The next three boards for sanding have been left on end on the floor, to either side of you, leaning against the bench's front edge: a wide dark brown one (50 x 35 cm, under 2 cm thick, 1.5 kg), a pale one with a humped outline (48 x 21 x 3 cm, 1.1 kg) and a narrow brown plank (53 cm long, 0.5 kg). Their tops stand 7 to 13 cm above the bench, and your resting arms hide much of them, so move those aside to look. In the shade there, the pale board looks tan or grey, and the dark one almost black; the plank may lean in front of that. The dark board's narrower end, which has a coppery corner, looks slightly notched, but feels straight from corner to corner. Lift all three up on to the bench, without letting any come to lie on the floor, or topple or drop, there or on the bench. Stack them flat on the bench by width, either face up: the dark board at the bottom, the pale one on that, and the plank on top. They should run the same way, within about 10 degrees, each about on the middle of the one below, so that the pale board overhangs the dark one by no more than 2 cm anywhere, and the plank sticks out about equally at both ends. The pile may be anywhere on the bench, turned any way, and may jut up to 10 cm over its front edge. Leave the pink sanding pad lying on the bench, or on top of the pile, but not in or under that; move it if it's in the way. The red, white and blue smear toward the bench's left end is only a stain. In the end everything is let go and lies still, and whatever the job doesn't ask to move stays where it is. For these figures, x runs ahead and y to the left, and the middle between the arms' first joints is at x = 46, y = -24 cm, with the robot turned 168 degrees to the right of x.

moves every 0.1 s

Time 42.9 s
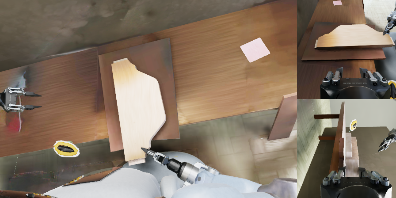C570 R440749261412501547500400502031e564677218 L348693303566575509514499401044e311632208

R498501495
R499500497
R499500498
hold
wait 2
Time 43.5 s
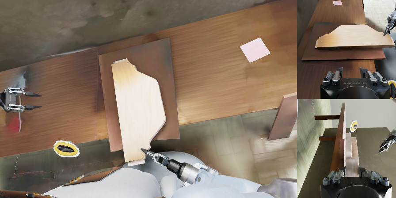C570 R439749260411501546500400502031e564677218 L348693303566575509514499401044e311632208

R500502499501500500518
R500503499501500500518
R504502485500498500512
R507502471500496500500
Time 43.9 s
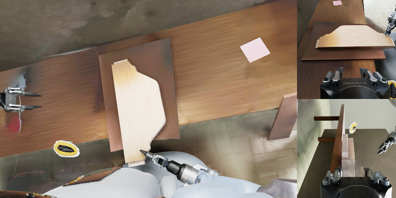C570 R439749257411500545501400501048e564677218 L348693303566575509514499401044e311632208

R507503475499497499500
R507504476499497499500
R508504472500496499500
R507505475500497499500
